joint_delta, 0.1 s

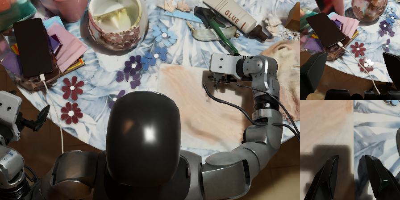R joints -43 -38 13 39 -10 -16 73, 311 -162 16, 18 61 -77, 98 -9 16, 37. L joints 15 40 76 -52 -14 78 -84, 157 284 188, 76 -28 -58, -35 -94 -1, 82. Camera -26 -2 1053, 23 1 -97, 5 -100 0

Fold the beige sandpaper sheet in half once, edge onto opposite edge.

R506498500484499514498499
